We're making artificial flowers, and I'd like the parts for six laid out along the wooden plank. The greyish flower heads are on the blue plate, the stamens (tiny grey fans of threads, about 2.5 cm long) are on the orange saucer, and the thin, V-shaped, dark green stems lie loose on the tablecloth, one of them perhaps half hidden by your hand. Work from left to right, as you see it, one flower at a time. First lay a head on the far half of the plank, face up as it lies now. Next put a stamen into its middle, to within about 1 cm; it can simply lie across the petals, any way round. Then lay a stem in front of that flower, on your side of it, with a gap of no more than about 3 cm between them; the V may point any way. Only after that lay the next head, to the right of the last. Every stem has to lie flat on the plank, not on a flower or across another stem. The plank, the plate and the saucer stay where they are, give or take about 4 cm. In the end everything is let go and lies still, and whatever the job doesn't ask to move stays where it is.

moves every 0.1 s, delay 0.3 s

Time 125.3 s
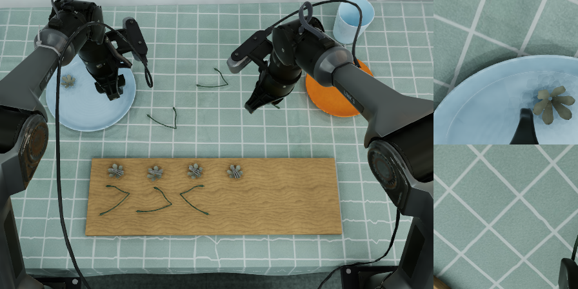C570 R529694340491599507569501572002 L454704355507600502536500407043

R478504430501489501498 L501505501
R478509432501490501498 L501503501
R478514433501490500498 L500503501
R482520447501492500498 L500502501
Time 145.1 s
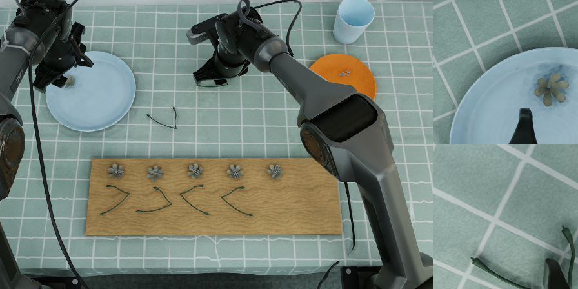C570 R509709363491598516589500546021 L431696356481598509543500590043

R499501502
hold
hold
hold
R500502499
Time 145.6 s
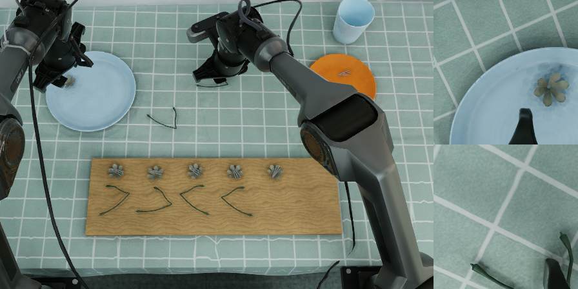C570 R508709364490598518589500546021 L431696356481598509543500590043

hold
hold
hold
hold
R500500499500500500478
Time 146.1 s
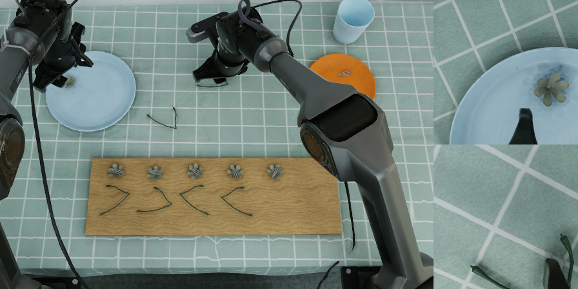C570 R508709364490598518589500546021 L431696356481598509543500590043

R500500499500500499478
R500501499500500499492
hold
hold
hold
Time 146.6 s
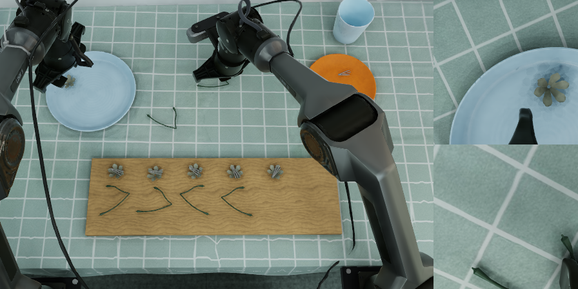C570 R509709364491598518589500546001 L431696356481598509543500590043

R501495498
R501489497
R503478494
R503467492
R503461492
R503460493
R502470494
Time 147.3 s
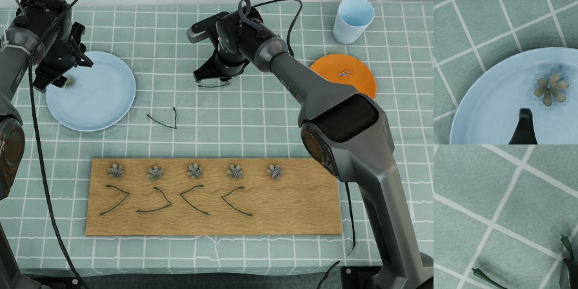C570 R509707363491598518588499547001 L431696356481598509543500590043

R501479496
R500487498
R500489499
R499489500
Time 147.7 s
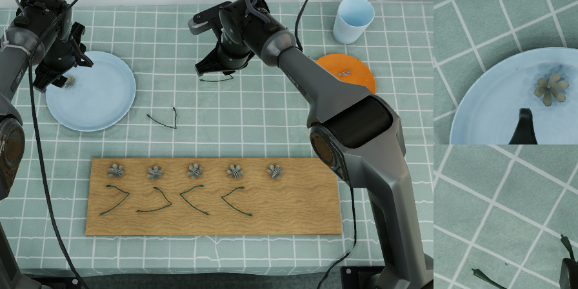C570 R510698361492598518589499547001 L431696356481598509543500590043

R498490500
R498489500
R498489500
R499491501
R499494501
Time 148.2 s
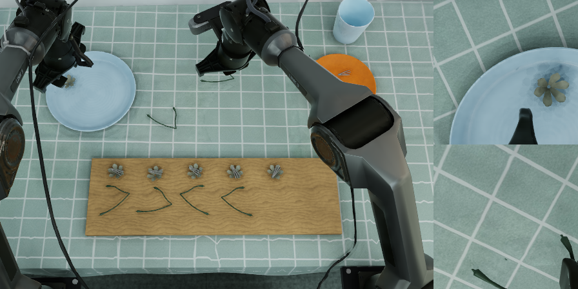C570 R511697361492598517589499547001 L431696356481598509543500590043

R499497500
hold
hold
hold
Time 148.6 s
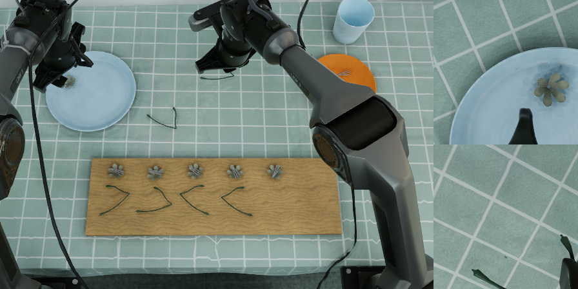C570 R510695361491598518589499546001 L431696356481598509543500590043

R501500496 L499506502
R503500492 L498513503
R511502474 L497521505
R517504460 L496525505
R522505445 L496525505
R525505437 L496523504
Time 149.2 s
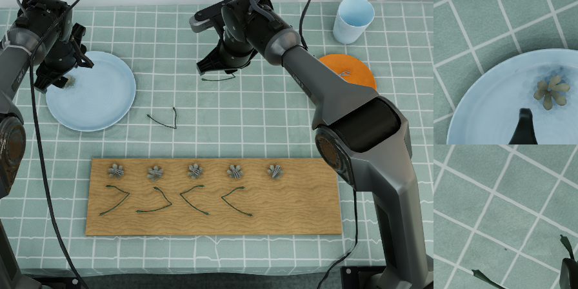C570 R512694359492598517588499547001 L431698357481598509543500590043

R528505432 L497517503
R529505431501501501500 L497512503
R530505430 L498506502
R530505430 L499502501
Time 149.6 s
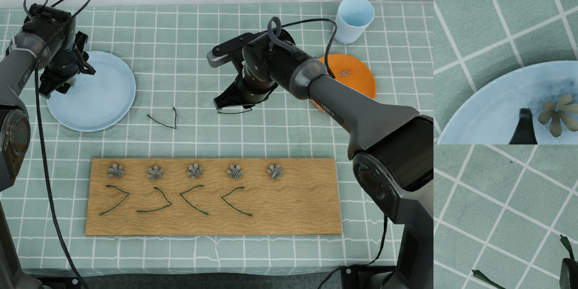C570 R520694339492598516588499547001 L429707358481598508543501590043

R529510432
R527515435
R521521450
R516524463
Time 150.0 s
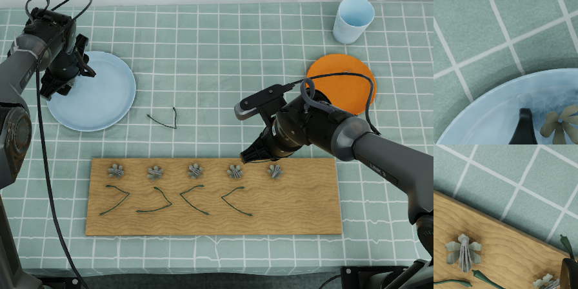C570 R531694315492598516589500546001 L429709358481598509543500590043

R508523482
R503521494
R500516501
R500515501
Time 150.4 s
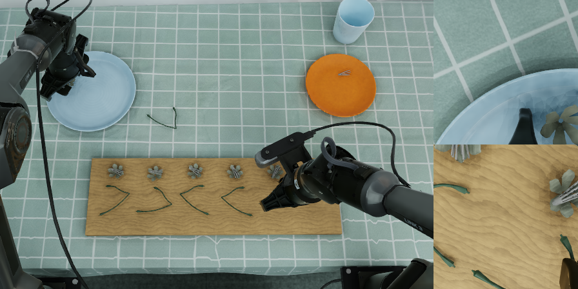C570 R539700298492598517589499546001 L429709358481598509543500590043

R501512499
R502509498
R503508497
R503507497
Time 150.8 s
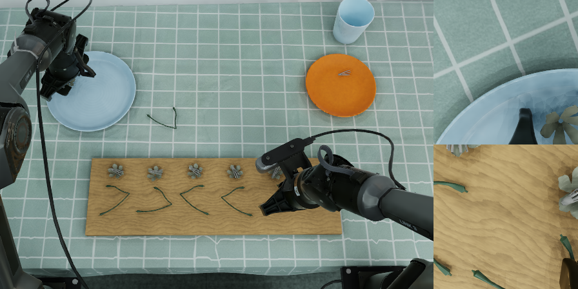C570 R538703298490598519589500546001 L429709358481598509543500590043

R503507497
R503507497
R502506498
R501503499
